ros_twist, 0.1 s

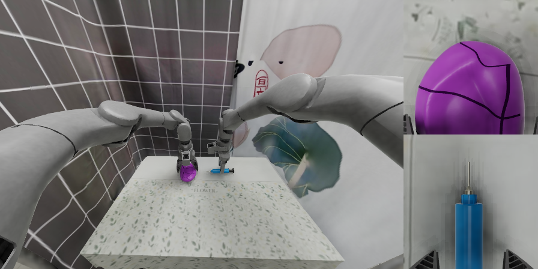R 613 -99 41, 9 -1 -100, 100 2 9, 62. L 606 123 30, 8 1 -100, -13 99 0, 118. Base. Camera 44 23 614, 88 1 -48, 1 -100 -1

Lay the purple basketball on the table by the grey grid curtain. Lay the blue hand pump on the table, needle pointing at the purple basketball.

right_twist: {linear: {x: -0.017, y: -0.032, z: 0.177}, angular: {x: 0.01, y: -0.03, z: 0.02}}
right_gripper: {position: 0.103}
left_twist: {linear: {x: 0.013, y: -0.003, z: 0.160}, angular: {x: -0.01, y: -0.02, z: 0.03}}
left_gripper: {position: 0.120}
cmd_vel: {linear: {x: 0.000, y: 0.000}, angular: {z: 0.00}}
